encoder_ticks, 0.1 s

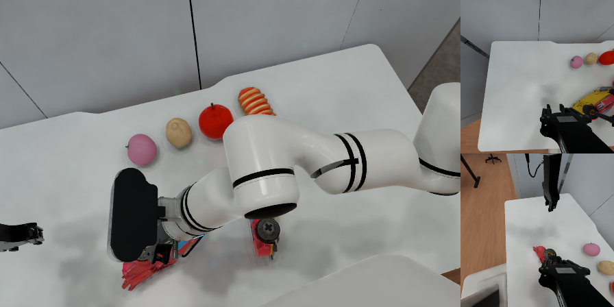R joints 71 110 -129 -91 54 72 9, 289 137 167, 15 46 -87, 97 -25 3, 20. L joints -34 -54 121 101 -81 -74 -43, 334 322 188, 17 1 -99, 1 -100 0, 31. Camera 122 48 748, 43 -12 -89, -28 -96 0
2855,3305,585,1014,2664,2869,2146,20,1660,1435,3430,3200,1124,1201,1562,31

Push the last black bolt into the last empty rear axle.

2870,3307,578,1036,2670,2854,2145,0,1660,1435,3430,3200,1124,1201,1562,33
